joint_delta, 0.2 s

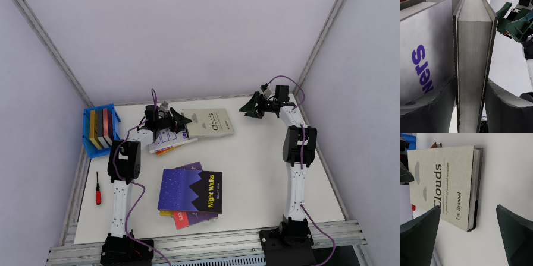R joints -9 148 122 -20 -58 23, 589 -245 81, 50 78 -39, 18 -53 -83, 68. L joints -12 143 100 17 49 -65, 549 45 76, 43 -86 -29, 6 -29 95, 29. Camera -101 14 976, 54 -2 -84, -7 -100 -2

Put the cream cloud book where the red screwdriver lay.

R473474516499522542499 L500470494517506469471
